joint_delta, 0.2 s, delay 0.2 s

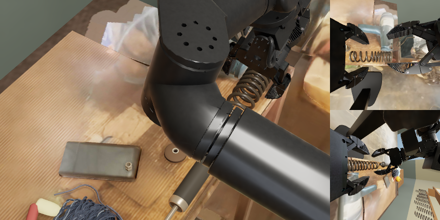R joints -51 -89 63 -114 -56 -1 64, 345 -209 143, -5 86 -50, 100 4 -3, 83. L joints -108 4 -96 -102 117 67 28, 332 -131 96, 21 -25 -95, -98 -4 -20, 85. Camera 83 561 885, 35 -53 -78, -84 -55 0

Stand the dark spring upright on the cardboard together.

R512509513519514477497501 L529490481508468485498501
